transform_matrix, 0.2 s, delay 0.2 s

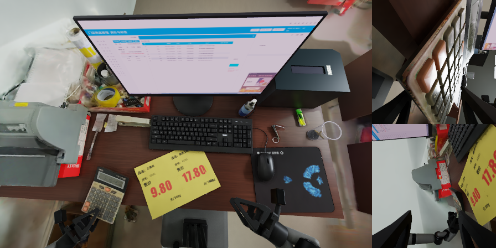R 180 -91 160, 56 82 -14, -20 -3 -98, 54. L 89 404 10, 74 -57 -35, 27 -23 94, 56. Camera 280 48 650, 27 4 -96, 4 -100 -3
right matrix: 0.806 -0.199 0.557 0.180 -0.573 -0.029 0.819 -0.091 -0.146 -0.980 -0.137 0.160; gripper: 0.054
left matrix: 0.617 0.267 0.740 0.089 0.787 -0.231 -0.572 0.404 0.018 0.935 -0.353 0.010; gripper: 0.056

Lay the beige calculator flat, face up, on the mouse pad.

right matrix: 0.806 -0.200 0.557 0.181 -0.573 -0.029 0.819 -0.091 -0.147 -0.979 -0.138 0.160
left matrix: 0.620 0.294 0.727 0.088 0.784 -0.244 -0.570 0.397 0.010 0.924 -0.382 0.009; gripper: 0.013
